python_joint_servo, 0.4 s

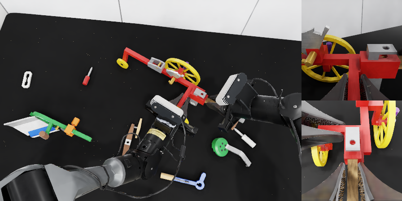R joints 4 96 -64 52 47 -91, 376 -145 122, 32 63 -71, 89 -46 0, 14. L joints -57 116 -62 -44 -43 30, 385 -70 99, 86 -44 -26, -45 -89 0, 14. Camera 103 -8 800, 36 3 -93, 9 -100 0
right.servo_j([0.067, 1.682, -1.111, 0.913, 0.823, -1.581])
right.gripper.move(0.014)
left.servo_j([-0.990, 2.024, -1.085, -0.766, -0.754, 0.516])
left.gripper.move(0.014)

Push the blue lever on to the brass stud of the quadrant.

right.servo_j([0.066, 1.683, -1.112, 0.913, 0.823, -1.581])
right.gripper.move(0.026)
left.servo_j([-0.994, 2.025, -1.086, -0.760, -0.758, 0.515])
left.gripper.move(0.024)
